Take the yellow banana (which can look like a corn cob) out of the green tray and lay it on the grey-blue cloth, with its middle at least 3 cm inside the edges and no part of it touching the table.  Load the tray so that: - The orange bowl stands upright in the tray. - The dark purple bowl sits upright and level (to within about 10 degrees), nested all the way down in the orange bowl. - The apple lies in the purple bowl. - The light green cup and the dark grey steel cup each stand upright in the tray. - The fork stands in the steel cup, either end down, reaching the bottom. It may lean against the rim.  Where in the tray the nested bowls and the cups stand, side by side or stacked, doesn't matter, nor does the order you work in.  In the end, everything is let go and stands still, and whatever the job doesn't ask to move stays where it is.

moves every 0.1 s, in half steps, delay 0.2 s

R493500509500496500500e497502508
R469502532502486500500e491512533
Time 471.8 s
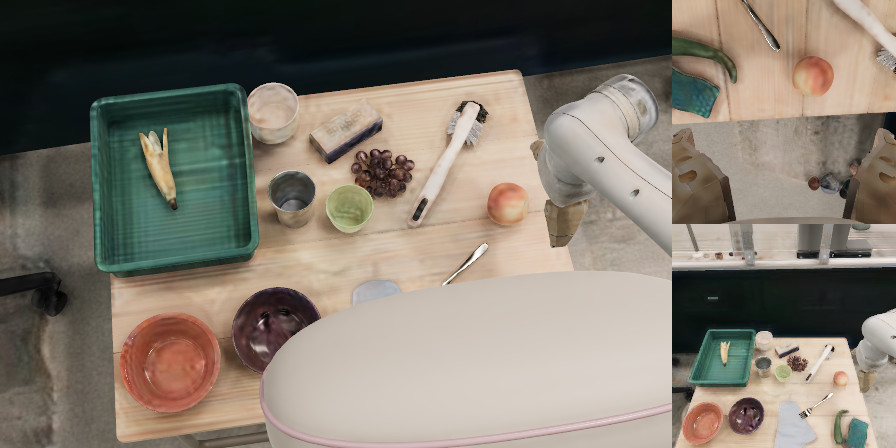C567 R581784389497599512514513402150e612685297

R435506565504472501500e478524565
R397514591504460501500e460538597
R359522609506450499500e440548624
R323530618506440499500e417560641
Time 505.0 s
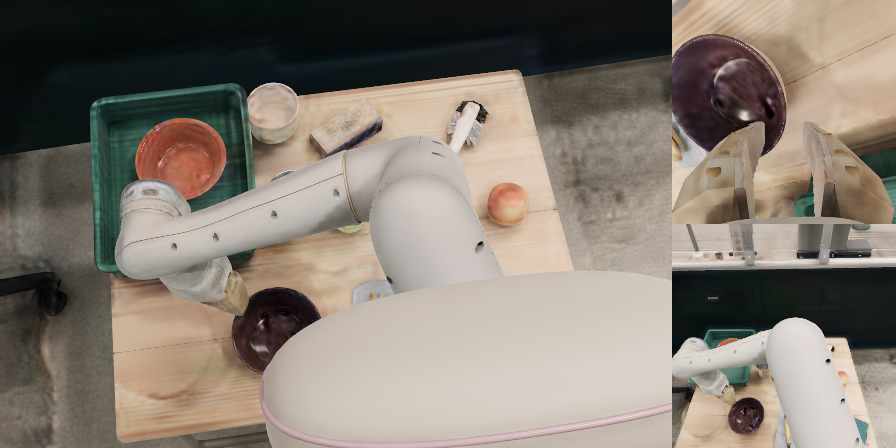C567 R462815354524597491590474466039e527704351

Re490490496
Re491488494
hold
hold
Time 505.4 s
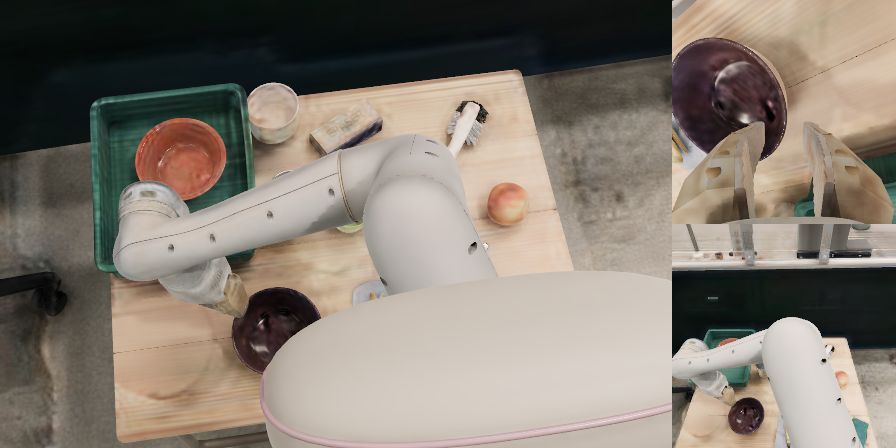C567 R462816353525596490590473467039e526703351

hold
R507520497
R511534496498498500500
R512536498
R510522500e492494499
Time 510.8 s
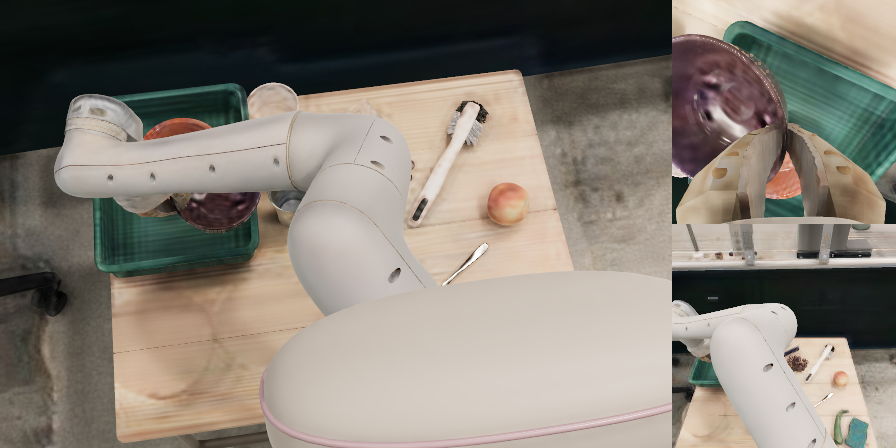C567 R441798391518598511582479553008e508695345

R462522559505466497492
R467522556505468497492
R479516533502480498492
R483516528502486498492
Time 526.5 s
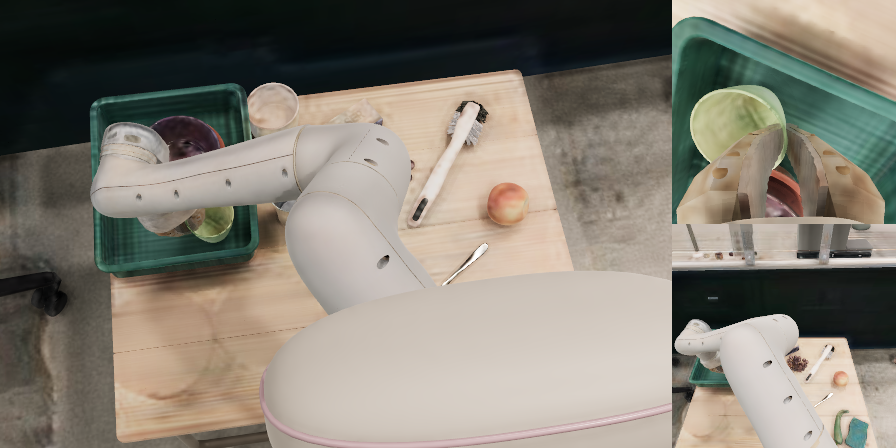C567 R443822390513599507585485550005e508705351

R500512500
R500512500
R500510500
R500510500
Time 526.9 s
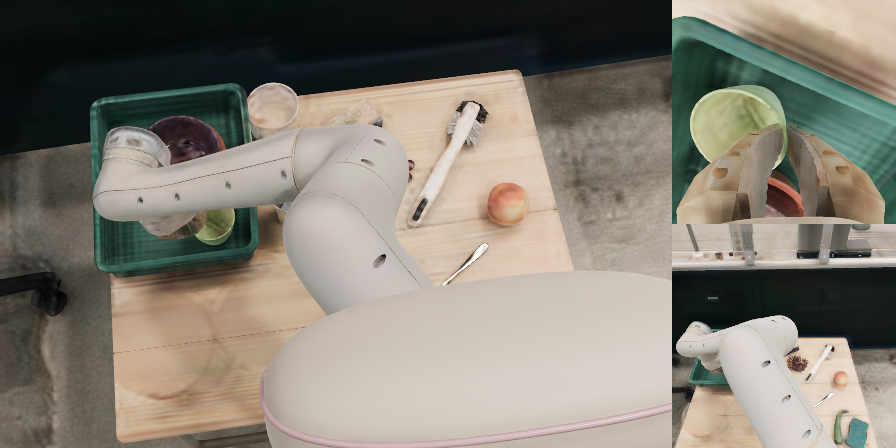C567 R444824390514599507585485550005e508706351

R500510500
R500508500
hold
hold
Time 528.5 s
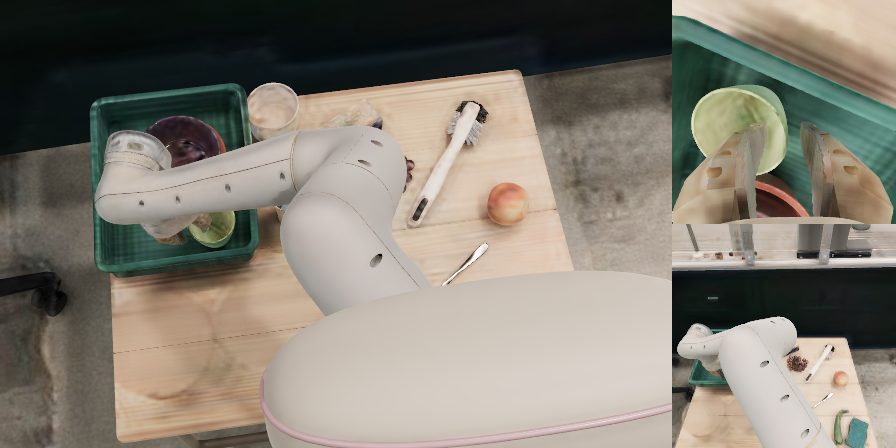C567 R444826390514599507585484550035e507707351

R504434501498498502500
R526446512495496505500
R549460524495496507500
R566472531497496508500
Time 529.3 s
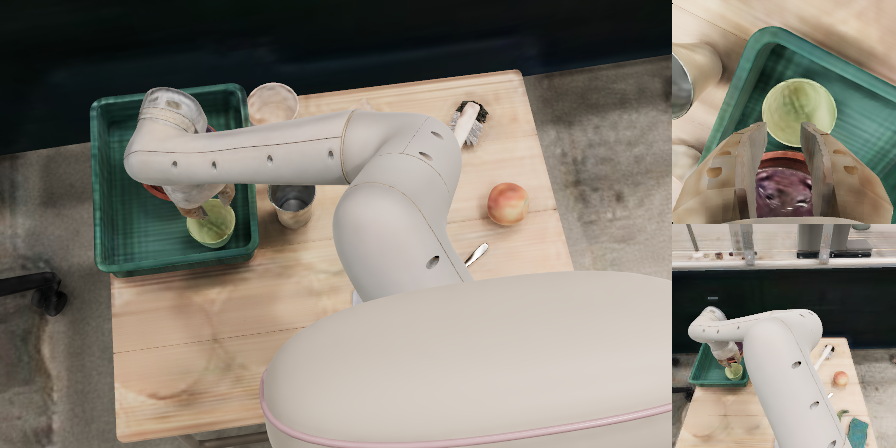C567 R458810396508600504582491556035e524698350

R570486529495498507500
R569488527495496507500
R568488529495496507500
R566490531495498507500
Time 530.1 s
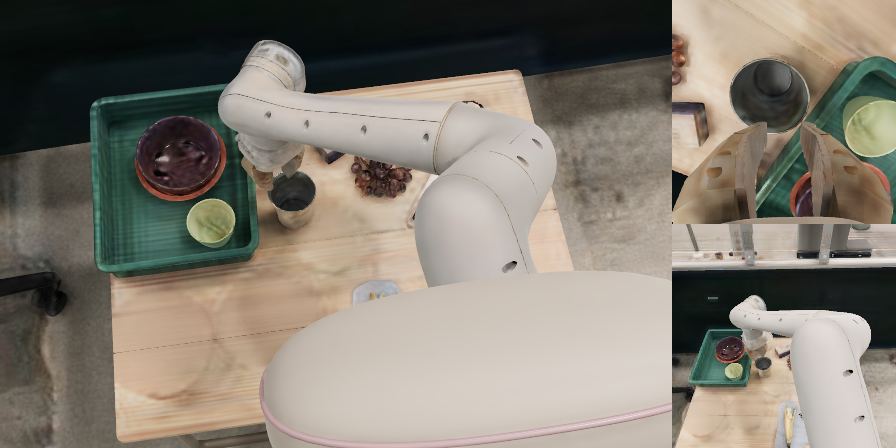C567 R481807406500600498578502562035e545697350

R538504514497498504500
R531502511
R517502507
R512504504498500502500
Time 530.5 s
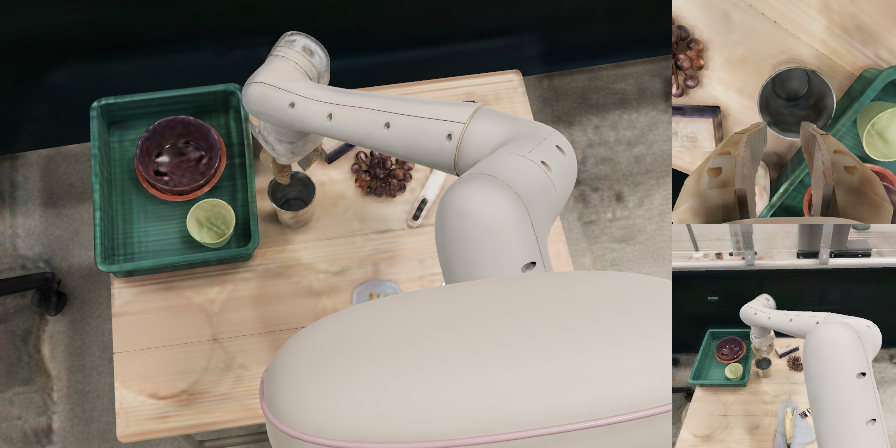C567 R487807409498600497577504564035e550699350

R512508504
R514508504498500502500
R514506504
R514506504
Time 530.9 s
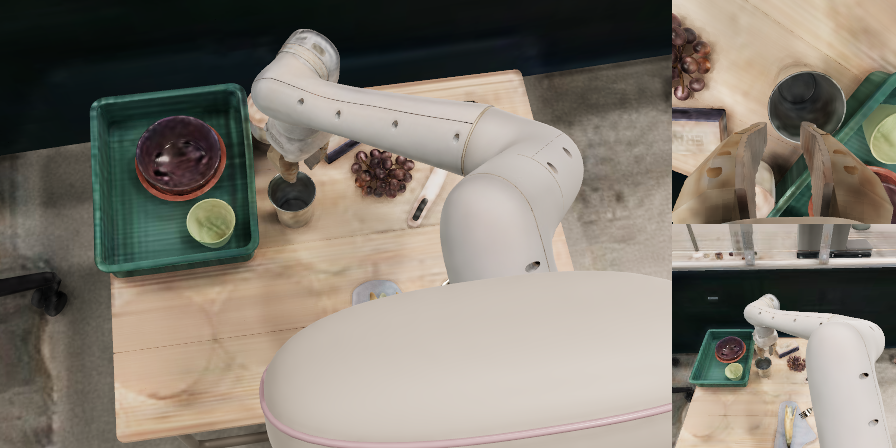C567 R489808410497600496576505565035e552700350

R512506504500500502500
R512506504
R510504504
R506502501
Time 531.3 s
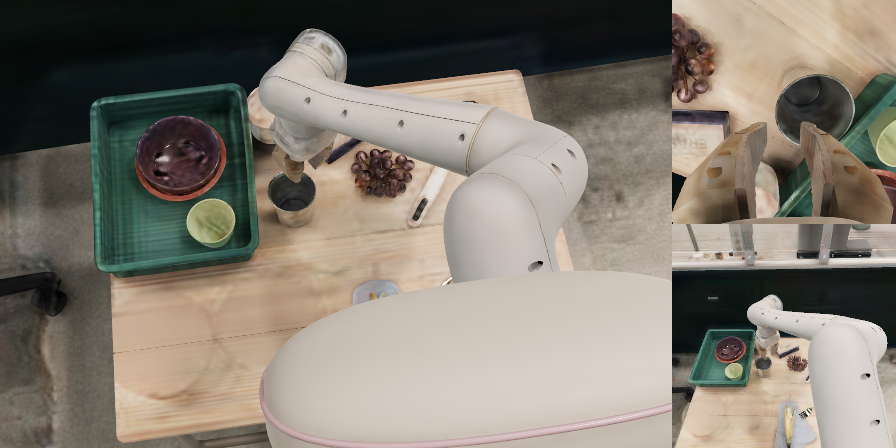C567 R491809411496600495576506565035e553700350

hold
hold
hold
hold
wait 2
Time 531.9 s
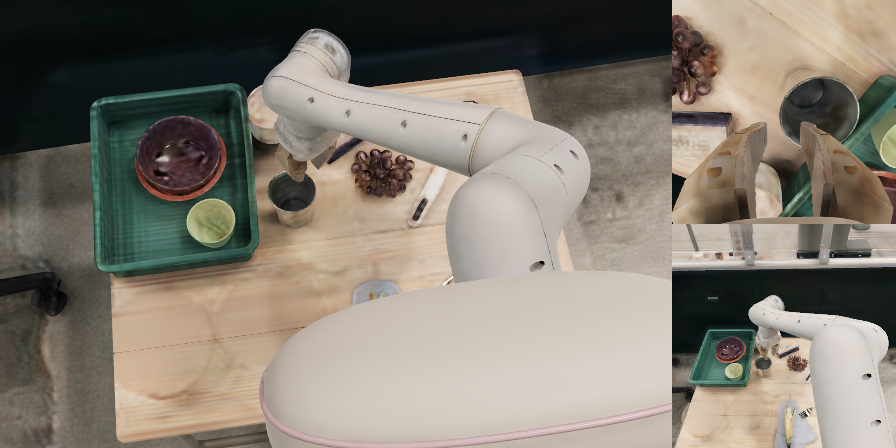C567 R492809411496600495576506565035e554701350

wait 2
R498516500
R498530500
R500534498
R503520496
R502516498
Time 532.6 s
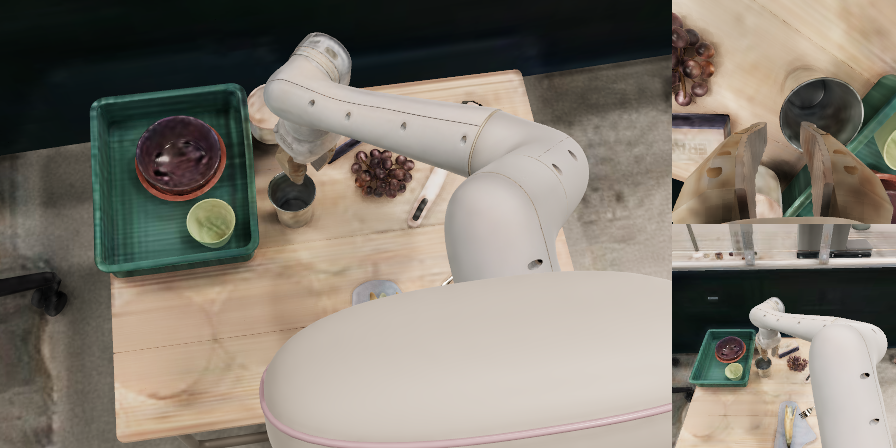C567 R492812411495600495576507565035e553702351

R502516500
R502518498
R502516498
R502514498
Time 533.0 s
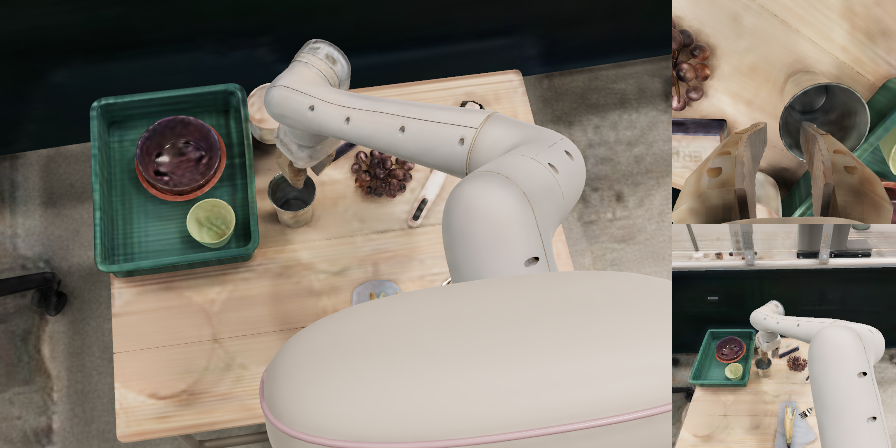C567 R492816411495600495576507565035e553704352

R502512498
R502512498
R502514498
R502510500
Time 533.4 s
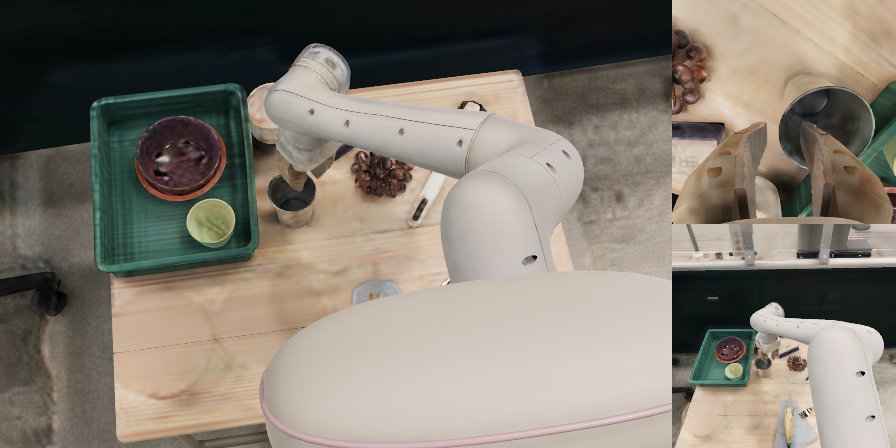C567 R492818411495600495576507565035e553705352

R502504500
hold
hold
hold
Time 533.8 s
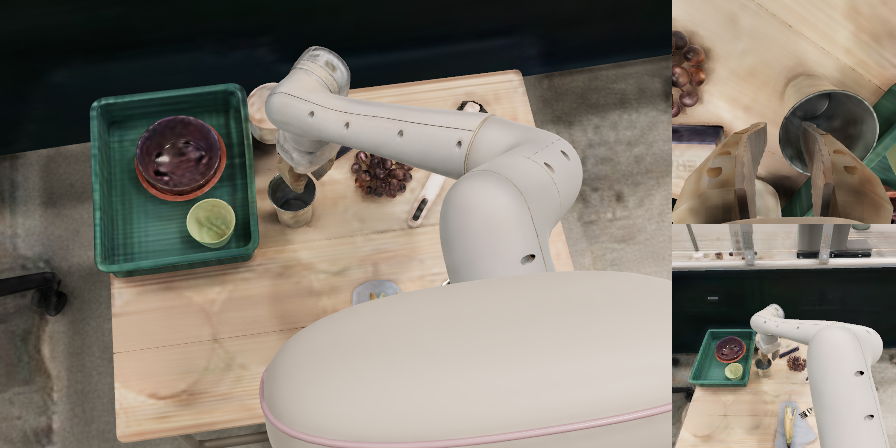C567 R492819411495600495576507565035e553706353

R502500500500500500465
R500500500500500502465
R500500500500500502479
R502500498498500500493
R500500498498500500494
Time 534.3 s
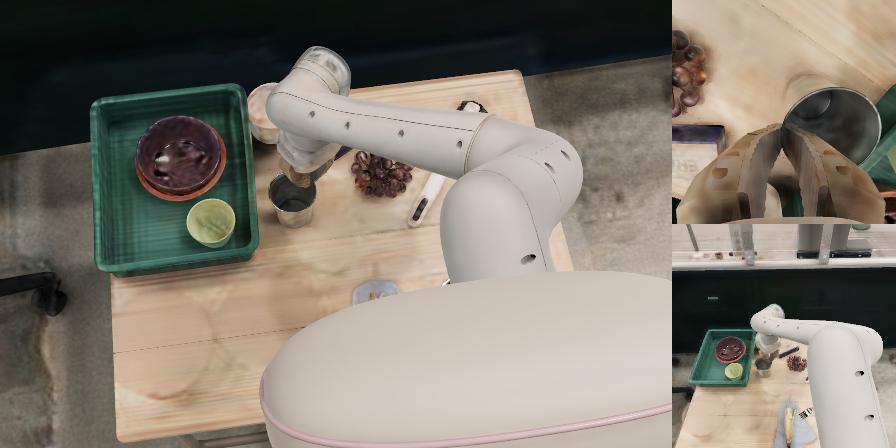C567 R492819411495600495576507565007e553706353

R498500500500500500494
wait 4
R498482500
R498464500
R498444502
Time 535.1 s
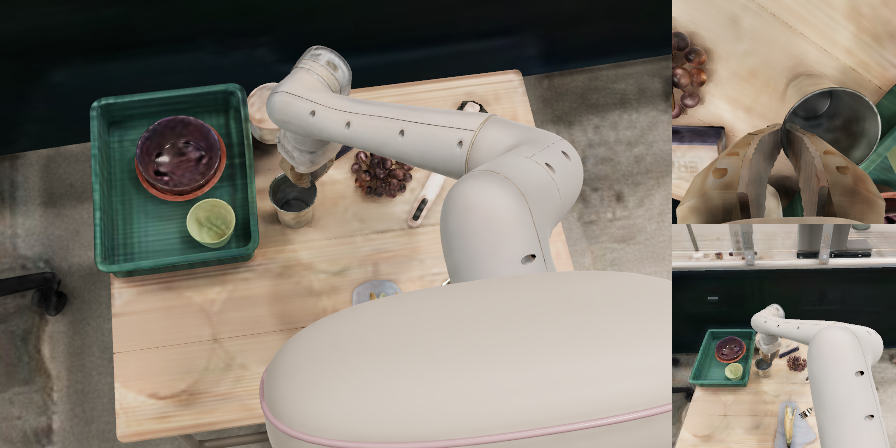C567 R492819411495600495576507565007e553705352

R497432504
R489426502
R484426499
R466432495
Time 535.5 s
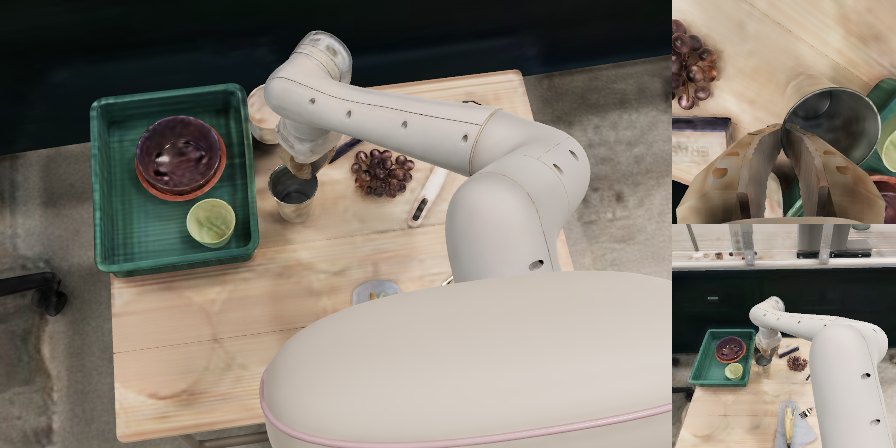C567 R493809411496600494576507564007e553701350

R455436493
R441448487
R437458486
R432468483
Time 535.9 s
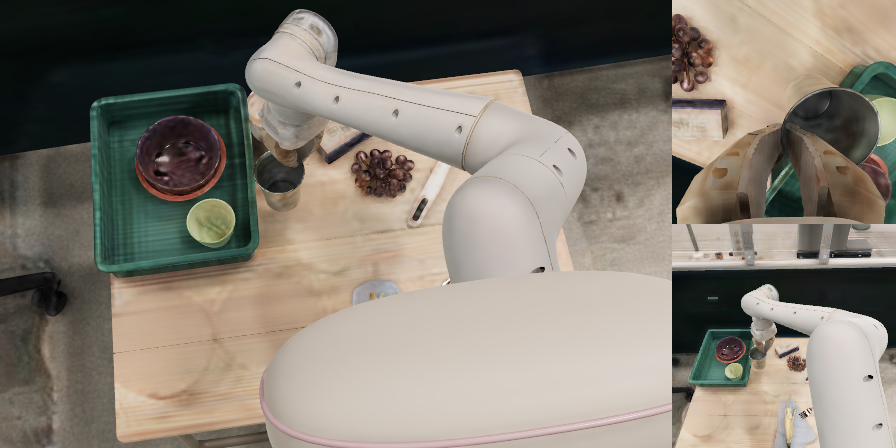C567 R486797409496600494576507564007e551696348

R428474483
R424484482
R424490482
R426498480
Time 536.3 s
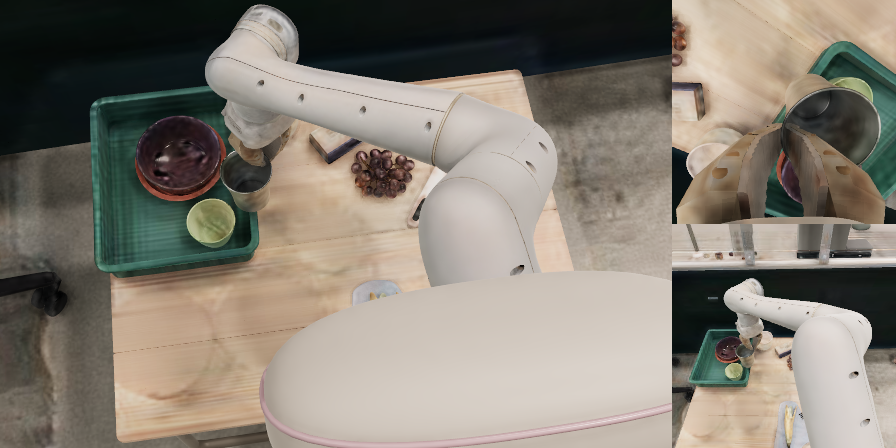C567 R474791406496600495577507564007e543695348

R428504481
R428508483
R430512483
R432518483
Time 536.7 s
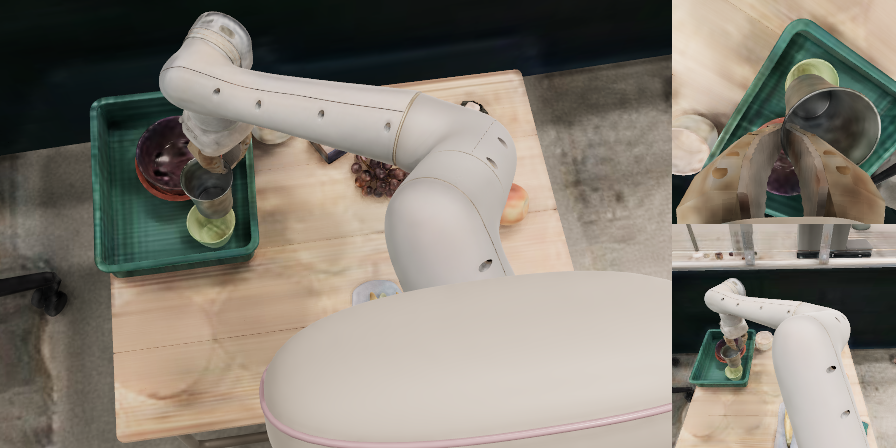C567 R459790403495600495576507564007e534696349

R434522483
R434528483
R435534486
R441542487
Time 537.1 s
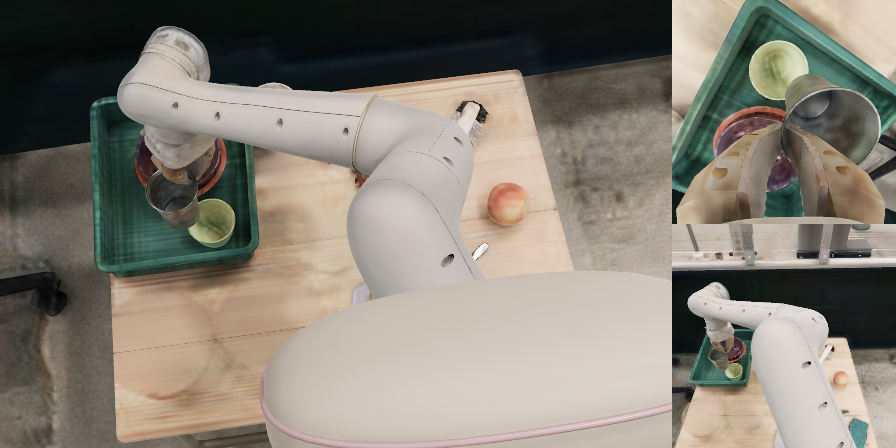C567 R445794399495600495576507564007e524699351

R446546485
R459554490
R471554493
R485542496
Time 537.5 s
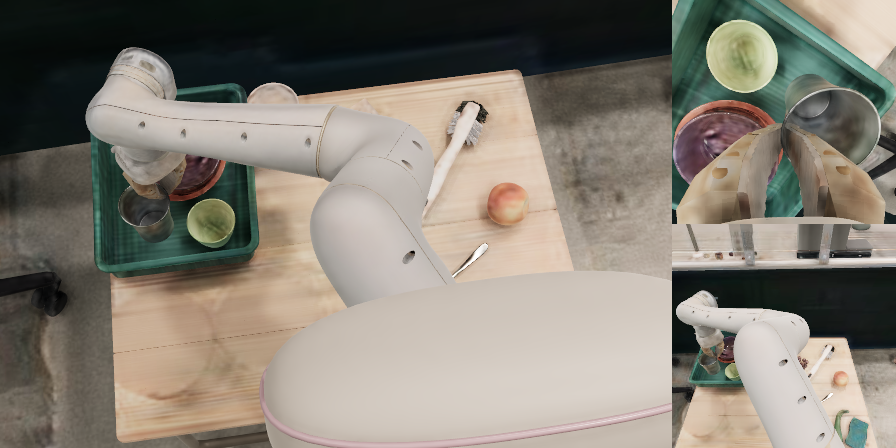C567 R433804396495600495576507565007e514705352

R492532499
R496530501
R500528502
R500524500
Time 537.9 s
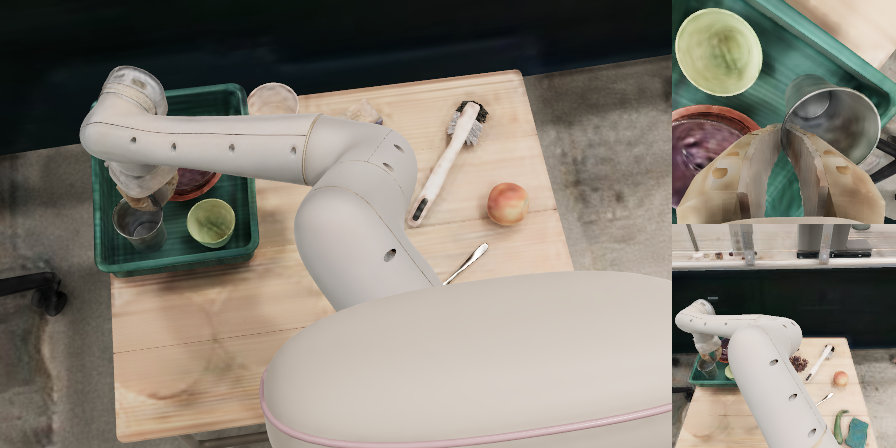C567 R431811396495600495576507565007e510709353

R500516500
R502512500
R502512502
R502514500
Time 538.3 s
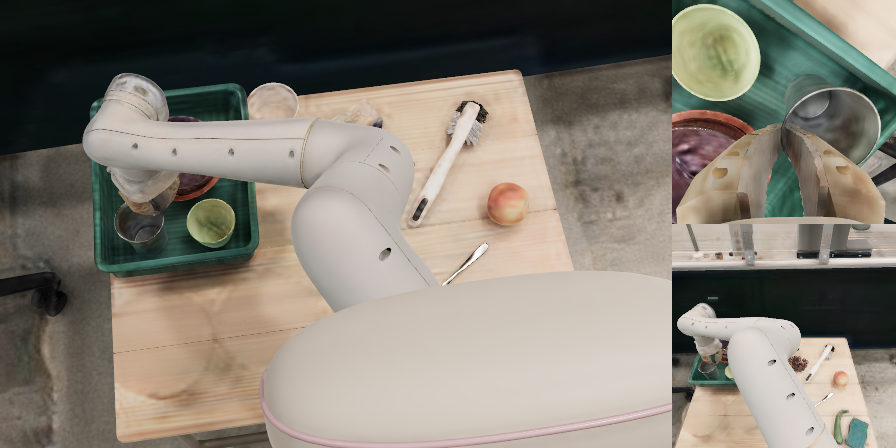C567 R430814396495600495576507565007e510711354

R502512500
R502512500
R502512502
R502510502
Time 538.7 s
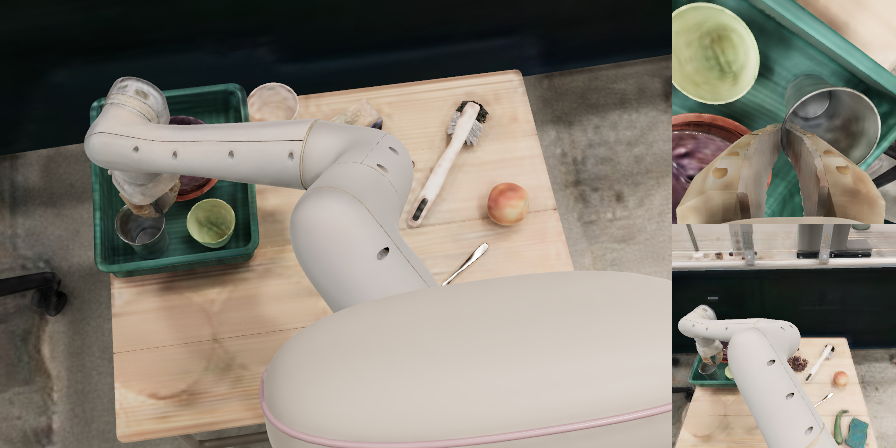C567 R430817396495600495576507565007e509712354

R502504502
hold
hold
hold
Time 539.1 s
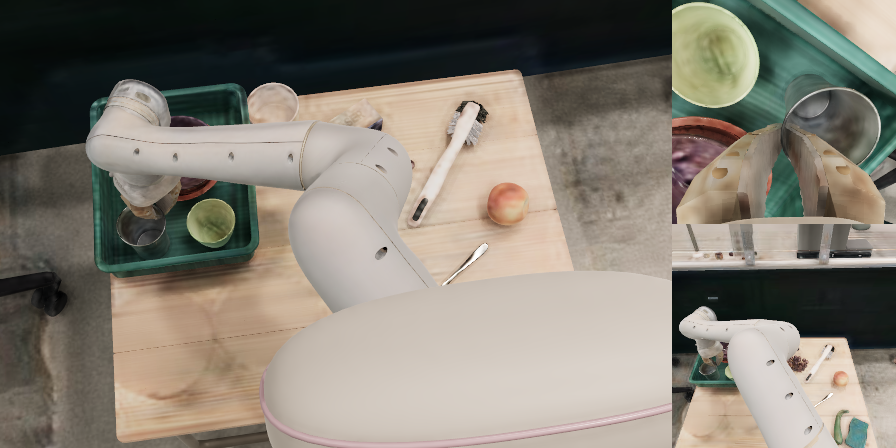C567 R430818396495600494576507565007e509713354

R502500502500500500528
R502500500500500500528
R500500500500500500520
hold
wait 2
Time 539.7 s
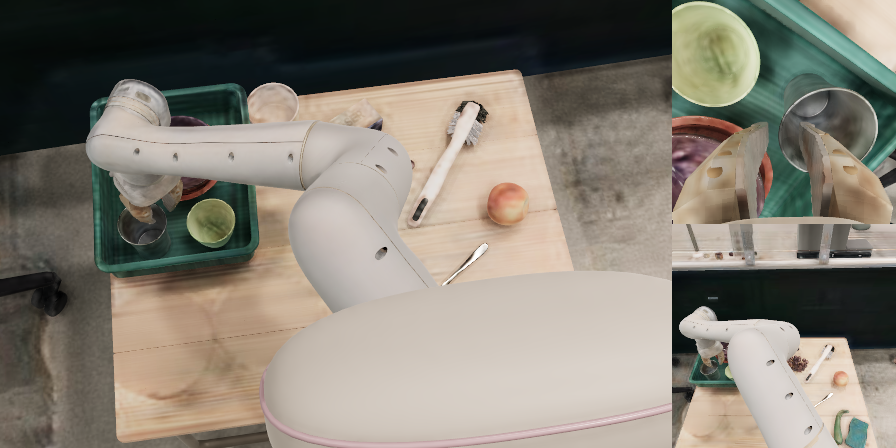C567 R430818396495600495576507565033e509713354

hold
R502478500
R504458503
R514446504
R523446506
R548462505502500502500
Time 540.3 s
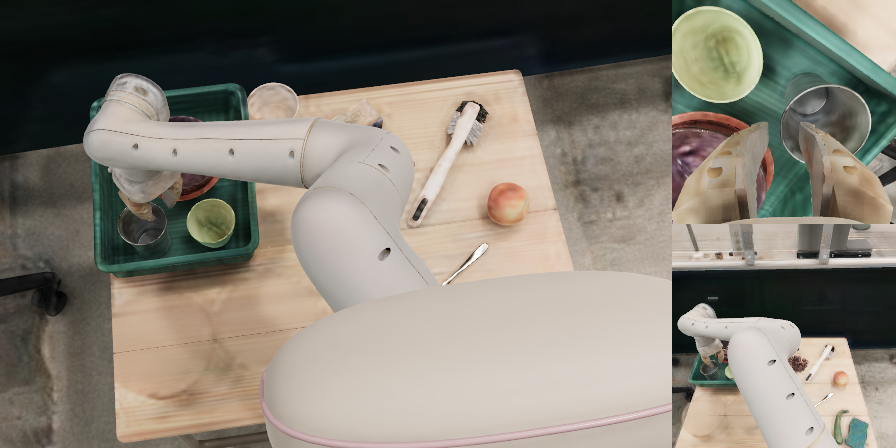C567 R431813396496600495576507565033e511711354

R562480504
R574488508502500500500
R574490508504500501500
R572492505
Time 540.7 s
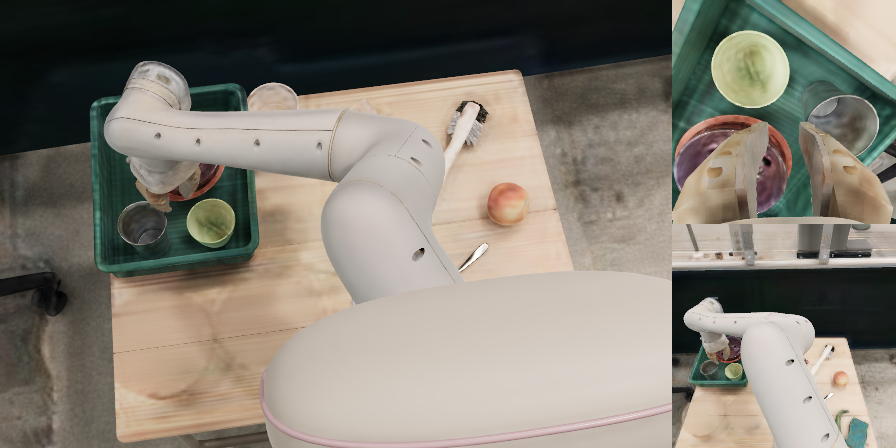C567 R441807397495600495576507565033e520705353

R572492505502502502500
R572494505
R574494506502500500500
R574496506504500501500
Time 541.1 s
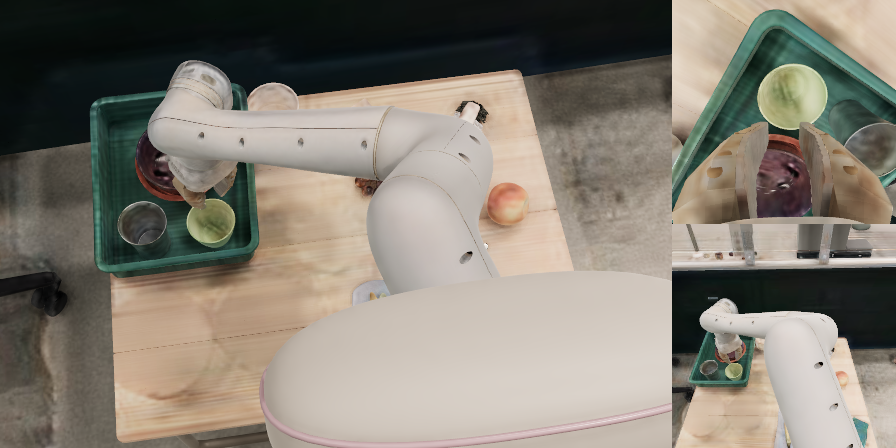C567 R457806398494600497576506565033e533700351

R572496505
R574496506502502502500
R572498505e565492486
R574498504504500501500
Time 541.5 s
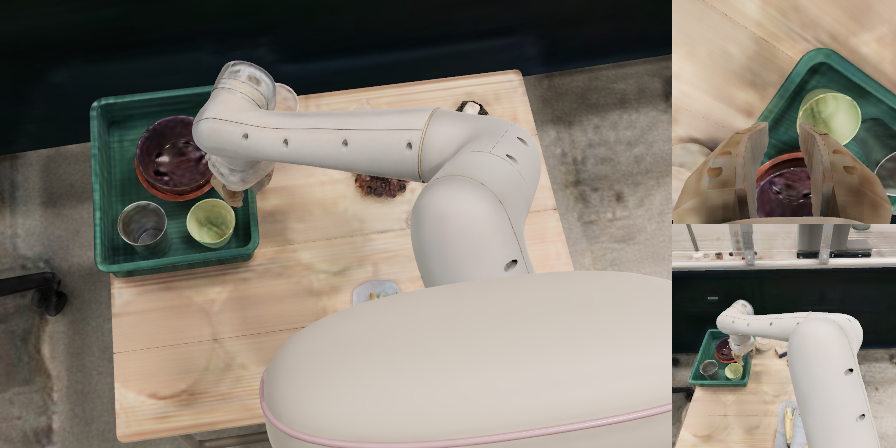C567 R469806398494600499576505565033e543696349

R572500503
R572498503
R572498503502502502500
R572500503
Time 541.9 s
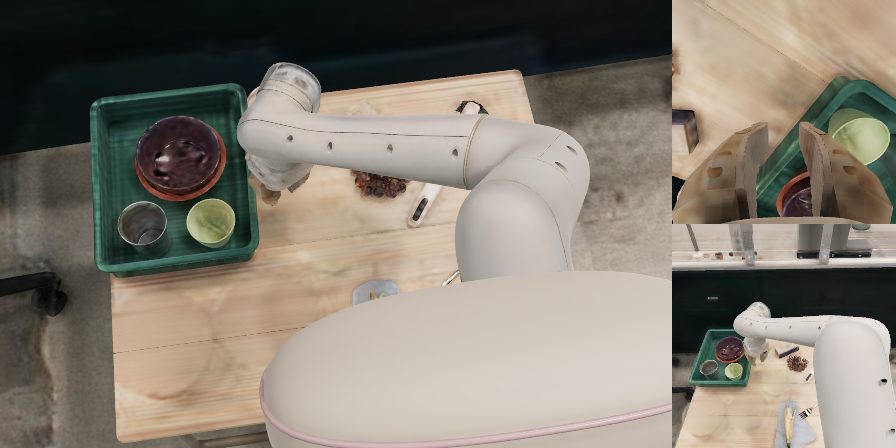C567 R485807400493600501575504566033e556694345

R574500504504502501500
R572500503
R572498503
R572500503502502502500
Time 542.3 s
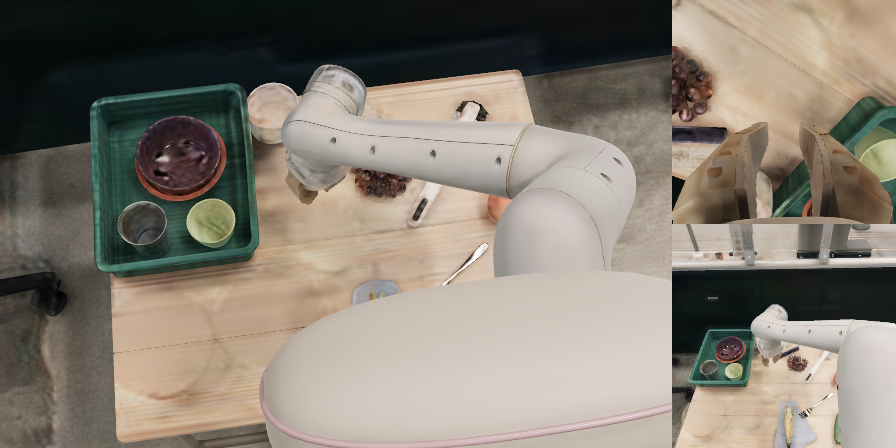C567 R498807400493600503576504565033e565692342

R572502503
R575502502502500500500
R573502501
R572502503502502500500e551502474
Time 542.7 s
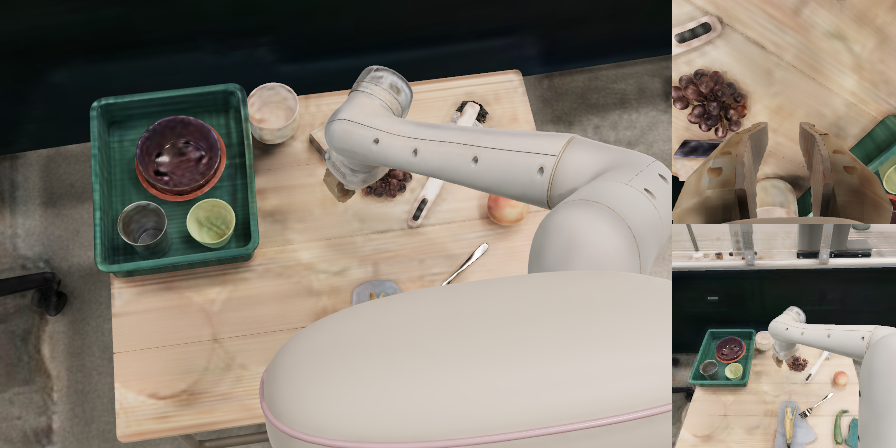C567 R512807401492600504576504565033e574691337

R572502503504502503500e551504474
R573506501
R575506502
R573506501502502500500
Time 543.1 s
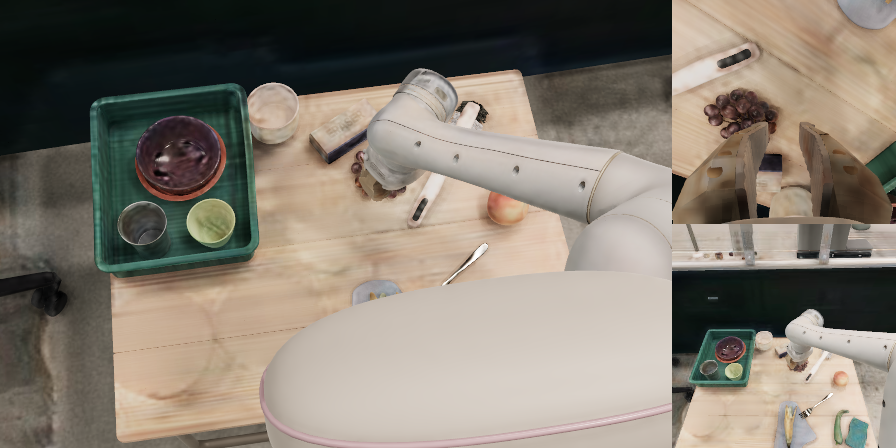C567 R527808402491599506575503566033e584691332

R575506502
R577506500502502500500
R575506502
R575508502502502500500
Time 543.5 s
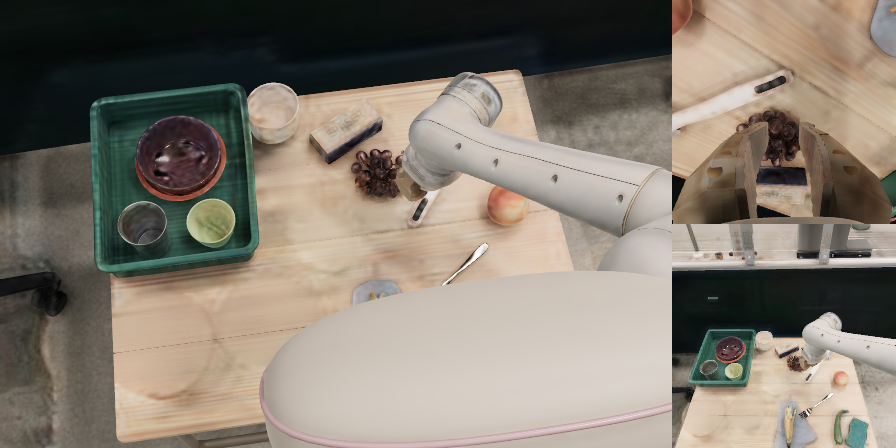C567 R540809403491599508575502566033e590691328

R572508503
R574508504502502502500
R572510503
R575512502502504500500
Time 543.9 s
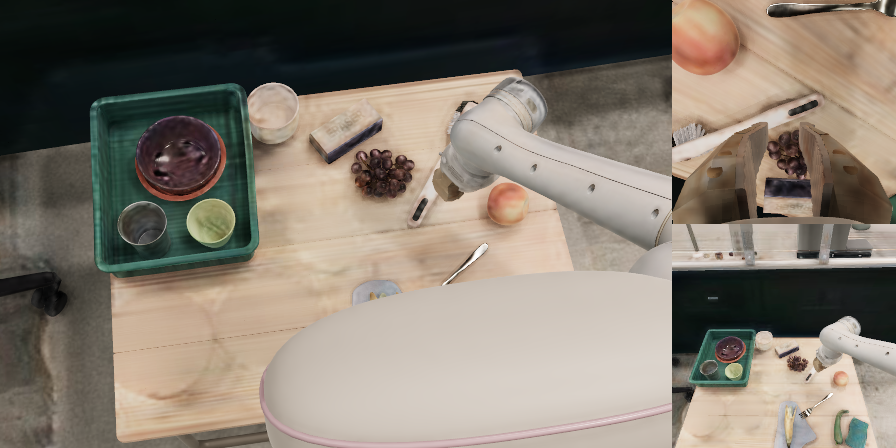C567 R554810404490599509575501566033e597691323

R569510501
R545506499
R536508500502502502500e524514488
R534508501e524514488
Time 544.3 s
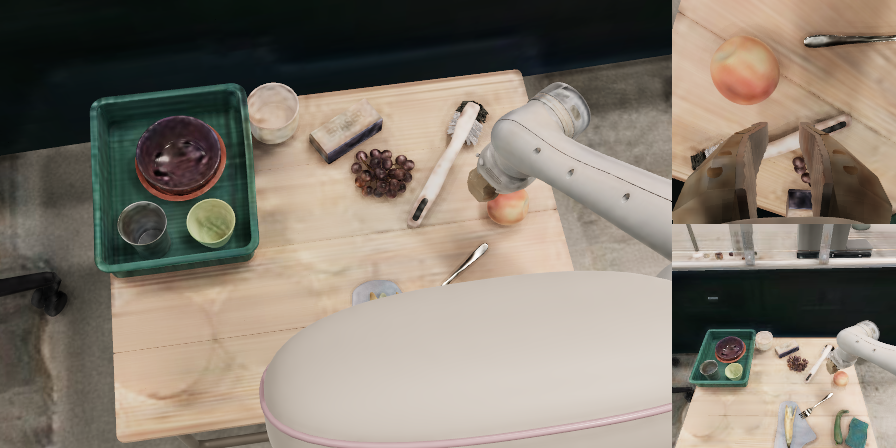C567 R567811404490599511575500566033e602693320

R538510500
R528508500
R516504499
R514506500
